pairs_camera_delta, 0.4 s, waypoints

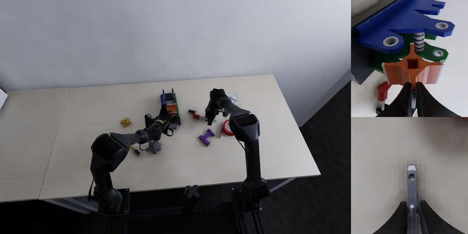R 194 10 1170, -7 53 85, -18 83 -53, 12. L -31 -20 1045, 32 -43 84, -2 -89 -45, 5. Camera 1005, -1 -54 -84

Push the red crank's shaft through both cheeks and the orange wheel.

R: position x=+1 y=-8 z=-17 rotation rx=+0.0 ry=-0.3 rz=-0.6 grip=-12 | L: position x=-15 y=-10 z=-23 rotation rx=+1.2 ry=-1.8 rz=+6.4 grip=-5
